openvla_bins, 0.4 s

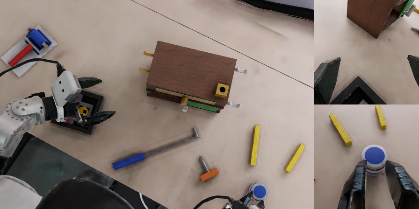R 205 203 769, 57 -54 62, 75 65 -13, 25. L -118 -16 798, 87 -20 44, 40 80 -43, 82. Camera 832, 0 -19 -98

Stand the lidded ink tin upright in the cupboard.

128 128 128 128 128 128 181 128 128 128 128 128 128 255
